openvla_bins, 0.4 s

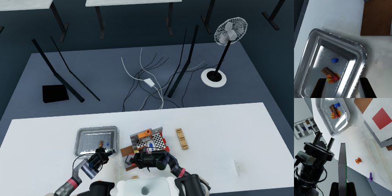R -105 445 1224, -88 19 44, 39 81 43, 8. L -313 412 1309, 20 -10 97, 44 90 0, 46. Camera 1426, -2 -57 -82

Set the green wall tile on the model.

128 128 128 128 128 128 0 156 142 120 157 148 157 245
